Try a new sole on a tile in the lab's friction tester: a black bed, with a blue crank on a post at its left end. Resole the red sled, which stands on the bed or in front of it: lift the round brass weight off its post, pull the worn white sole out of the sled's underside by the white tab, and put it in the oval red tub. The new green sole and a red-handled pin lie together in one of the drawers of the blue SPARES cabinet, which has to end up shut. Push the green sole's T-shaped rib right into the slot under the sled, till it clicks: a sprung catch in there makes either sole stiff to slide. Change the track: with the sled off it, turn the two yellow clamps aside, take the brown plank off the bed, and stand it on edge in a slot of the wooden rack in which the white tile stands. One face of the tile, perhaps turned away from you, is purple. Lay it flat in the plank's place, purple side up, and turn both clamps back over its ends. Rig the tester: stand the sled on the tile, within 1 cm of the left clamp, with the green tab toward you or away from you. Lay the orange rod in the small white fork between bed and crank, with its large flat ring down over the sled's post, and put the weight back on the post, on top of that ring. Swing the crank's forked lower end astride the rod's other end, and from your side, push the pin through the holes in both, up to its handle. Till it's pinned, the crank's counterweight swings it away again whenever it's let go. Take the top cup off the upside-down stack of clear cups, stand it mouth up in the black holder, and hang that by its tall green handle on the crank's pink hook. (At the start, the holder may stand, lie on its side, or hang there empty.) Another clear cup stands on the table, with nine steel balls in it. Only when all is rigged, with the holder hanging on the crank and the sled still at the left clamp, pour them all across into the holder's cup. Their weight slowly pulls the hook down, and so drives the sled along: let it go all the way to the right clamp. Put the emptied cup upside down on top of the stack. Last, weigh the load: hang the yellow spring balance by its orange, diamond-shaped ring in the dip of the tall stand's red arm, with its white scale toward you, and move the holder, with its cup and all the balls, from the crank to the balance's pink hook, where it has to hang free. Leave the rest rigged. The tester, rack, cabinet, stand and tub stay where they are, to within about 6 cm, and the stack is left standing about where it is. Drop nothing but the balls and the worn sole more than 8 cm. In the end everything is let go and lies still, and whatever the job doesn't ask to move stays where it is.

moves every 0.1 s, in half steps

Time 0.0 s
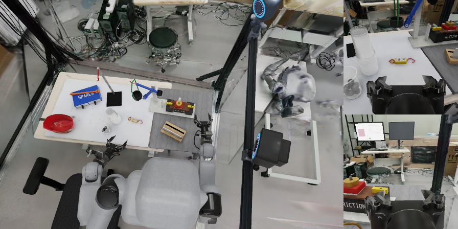C569 R560789368499526597600500501088e554783206 L422791321530558576594497465088e405743175

L512500524501502498474
L521500550499504496474
L536498585500508492481e422548590
L544498606501510490495e408550617
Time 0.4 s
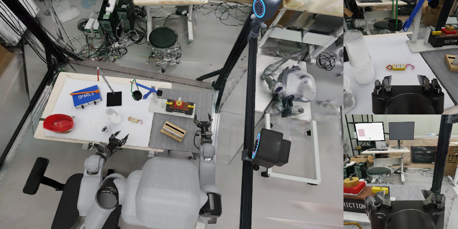C569 R560789368499526597600500501088e554783206 L427791333535557574592492462063e397750186

L553502611501512490500
L557500612501512490500
L572494604500510492500e444538636
L585490595500510494500e436510636
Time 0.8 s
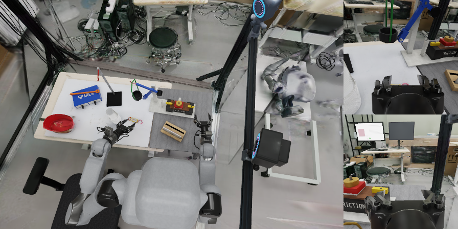C569 R560789368499526597600500501088e554783206 L440790354544554572589486456063e385759212

L605488568499510498500
L614486551500508500500
L627480530502508501500
L632476519502508501500
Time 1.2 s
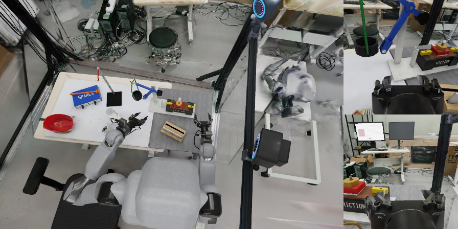C569 R560789368499526597600500501088e554783206 L461788364546554570587485454063e379760235

L635472508501508502500e492496616
L632472503503508505500e503498621
L632472503503508505500
L634474505503506505500
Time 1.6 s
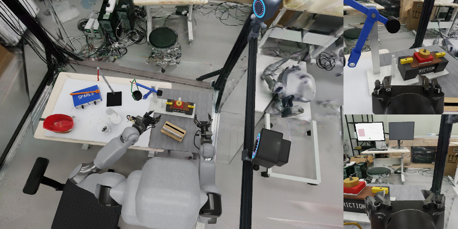C569 R560789368499526597600500501088e554783206 L486784365546556569587488451063e382761258

L635478514502508507500e558506637
L633486522502508509500e567496642
L611500548502508513500
L596516565502510515500
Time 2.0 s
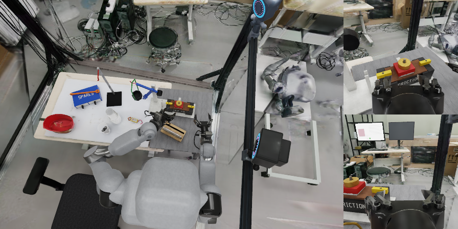C569 R560789368499526597600500501088e554783206 L510783371546558567584494446063e394761283

L557524568502506515500e547462599
L536522556501504513500e533460574
L513512533500502508500
L507502512
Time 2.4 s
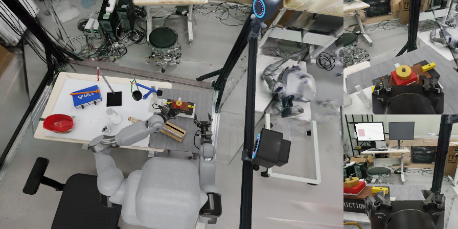C569 R560789368499526597600500501088e554783206 L517787380544561566583500444063e401756296

hold
hold
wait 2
L512516518
L523532536
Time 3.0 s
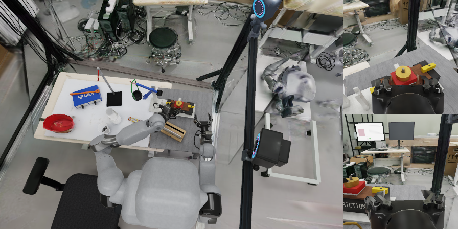C569 R560789368499526597600500501088e554783206 L519788382544561565583500444063e402756297

L523538542e517478534
L520536539e512470537
L507520525
L502508509
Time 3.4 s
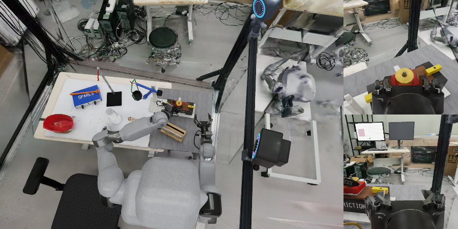C569 R560789368499526597600500501088e554783206 L522794387544562565583500444063e405753302

hold
hold
hold
L500498500501500498460
L500498500501500498460
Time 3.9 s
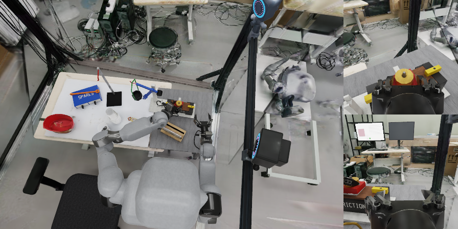C569 R560789368499526597600500501088e554783206 L522794387544561566583500444048e405752302

L498500499500500500460
L498502499500500500460
L498502499500500500460
L498502499500500500460
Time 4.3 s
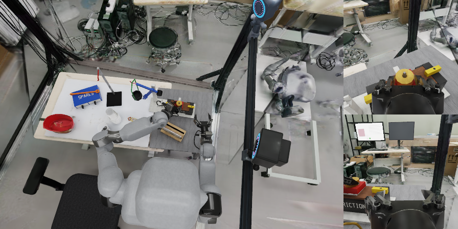C569 R560789368499526597600500501088e554783206 L522794387544561566583500444044e405752302

L498480499
L498458499
L496436501e489460524
L495424503e483450529
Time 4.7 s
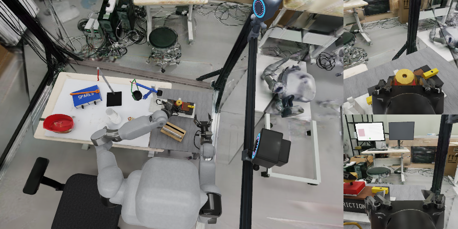C569 R560789368499526597600500501088e554783206 L521787387544562565583499444044e403749303

L459456484
L428492461
L401522447
L401524440e398452442
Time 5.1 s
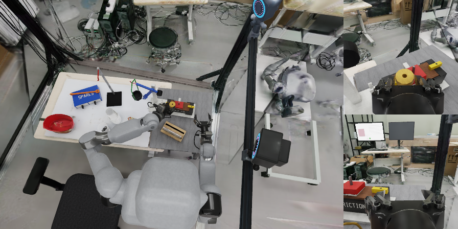C569 R560789368499526597600500501088e554783206 L507786380544561566583500444044e389743297

L404532441e404446441
L410538445
L426554454
L437570459
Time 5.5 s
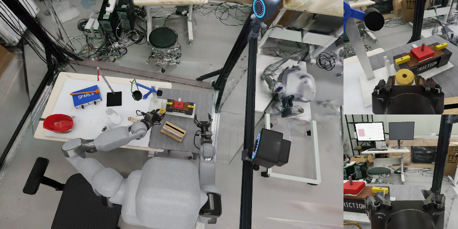C569 R560789368499526597600500501088e554783206 L490795371544561566583500444044e374735285

L457584469
L467590478
L475586487
L476580489
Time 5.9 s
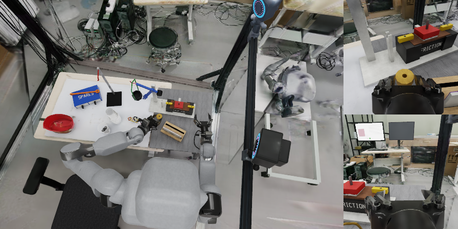C569 R560789368499526597600500501088e554783206 L484811367545561566583500444044e372737280

L485556494e504524485
L495538495e508524488
L502514501
hold
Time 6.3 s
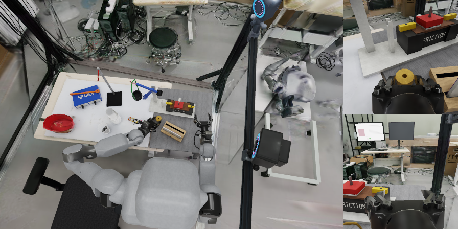C569 R560789368499526597600500501088e554783206 L483818366544561565583500444044e373740278

hold
hold
L499500502500500500514
L499500502500500500513
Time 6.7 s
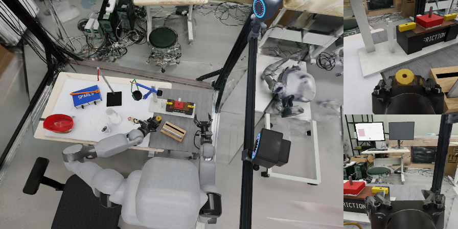C569 R560789368499526597600500501088e554783206 L483818366544561565583500444049e373740278

L500500500500500500511
hold
hold
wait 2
L496476493
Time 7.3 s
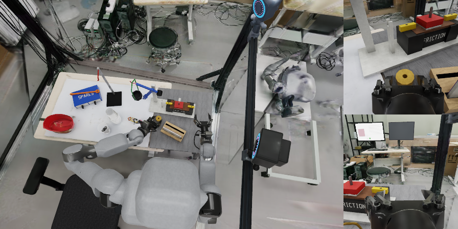C569 R560789368499526597600500501088e554783206 L483817366544561565583500444056e372740278

L491452487
L509420498
L532402513
L558392529502500501500
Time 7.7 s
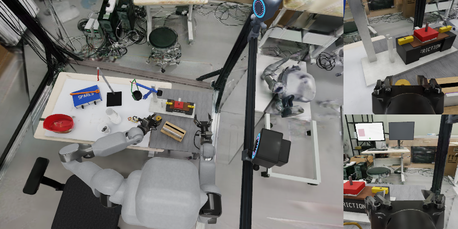C569 R560789368499526597600500501088e554783206 L484806365543563565583500445056e371737279

L571396537e541518553
L589410544502502499500
L594428548500502500500
L599458547
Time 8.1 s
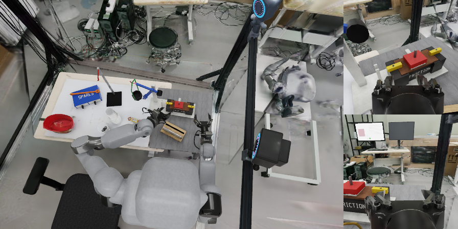C569 R560789368499526597600500501088e554783206 L500790372543564564583500444056e383742292

L598474551499500502500e588502584
L577492537e571486572
L555490532
L524498519
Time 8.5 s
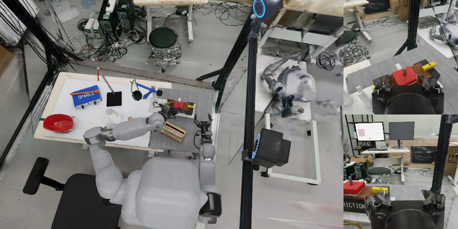C569 R560789368499526597600500501088e554783206 L517786380543564564583500444056e397742305

L507500506e507490512
L495502503e498488506
L495500503
L495498503
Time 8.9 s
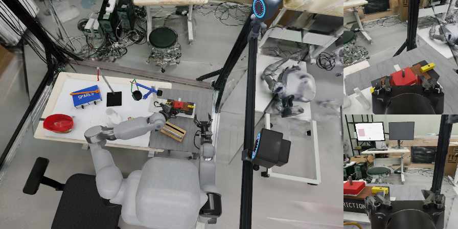C569 R560789368499526597600500501088e554783206 L518786380543564564583501444056e398741306

L495500503
L495500503
L495500503
L495500503
L495500503
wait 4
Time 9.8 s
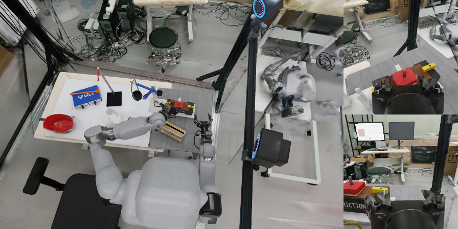C569 R560789368499526597600500501088e554783206 L517786381543564564583501444056e398741306

L511514513500500500466
L519528526500500500466
L525536528498500501475e528484527
L523536527498498501493e527478529
